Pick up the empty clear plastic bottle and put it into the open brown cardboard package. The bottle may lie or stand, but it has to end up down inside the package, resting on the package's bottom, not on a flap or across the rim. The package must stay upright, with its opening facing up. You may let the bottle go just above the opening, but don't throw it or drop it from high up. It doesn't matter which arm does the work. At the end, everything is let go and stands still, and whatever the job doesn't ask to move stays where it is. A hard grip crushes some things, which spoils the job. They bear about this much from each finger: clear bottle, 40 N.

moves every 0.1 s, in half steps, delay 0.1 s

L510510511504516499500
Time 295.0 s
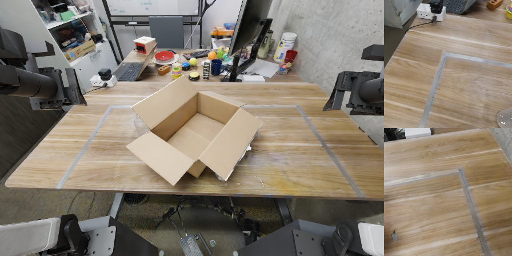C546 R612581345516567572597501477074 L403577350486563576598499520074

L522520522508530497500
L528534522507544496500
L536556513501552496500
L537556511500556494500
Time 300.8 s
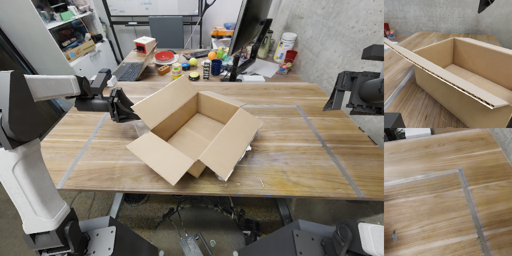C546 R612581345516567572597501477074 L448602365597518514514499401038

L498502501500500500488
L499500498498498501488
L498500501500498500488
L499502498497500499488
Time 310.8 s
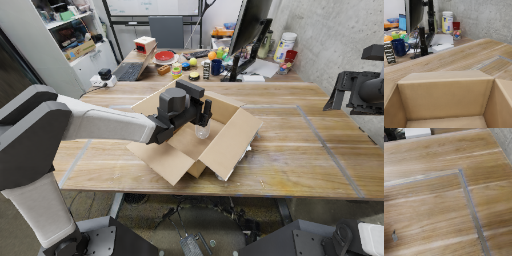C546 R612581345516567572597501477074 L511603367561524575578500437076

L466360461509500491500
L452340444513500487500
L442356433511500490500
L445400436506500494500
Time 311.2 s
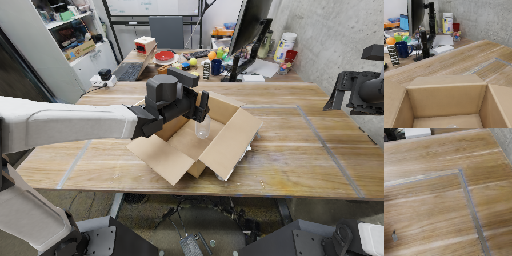C546 R612581345516567572597501477074 L505586361562522576578500437074

L450430445505500496500
L467460465
L481478481
L491486491
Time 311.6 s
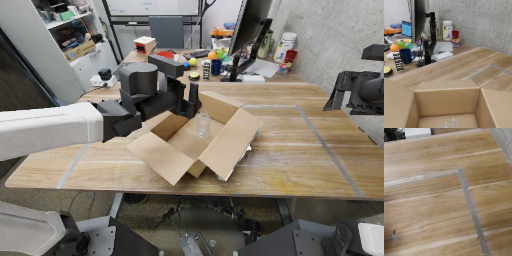C546 R612581345516567572597501477074 L499576353562519576577500437074

L492490490
L493490492
L493488492
L492488494
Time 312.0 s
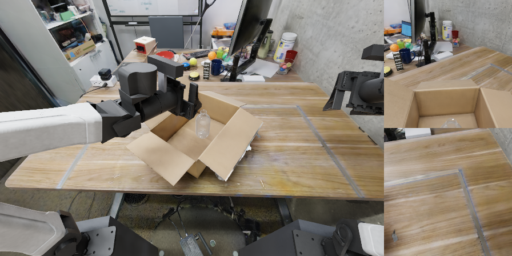C546 R612581345516567572597501477074 L499576353562520576577500436074

L494486496
L497492499
hold
hold
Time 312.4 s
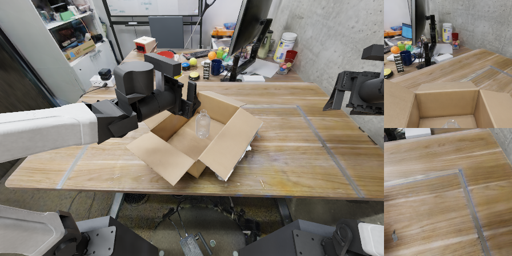C546 R612581345516567572597501477074 L498574352562518576577500437074

hold
hold
hold
hold
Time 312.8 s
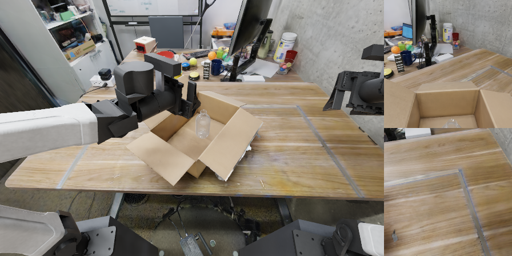C546 R612581345516567572597501477074 L498574352562518576577500437074

hold
hold
hold
hold
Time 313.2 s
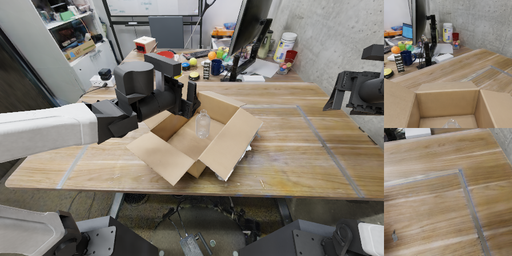C546 R612581345516567572597501477074 L498574352562518576577500437074

hold
hold
hold
hold
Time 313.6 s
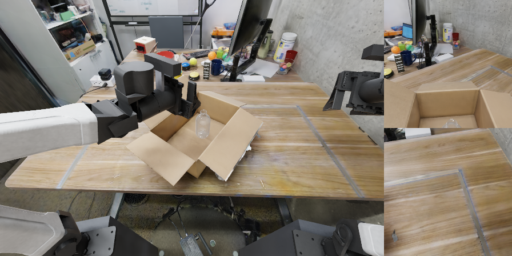C546 R612581345516567572597501477074 L498574352562518576577500437074

done
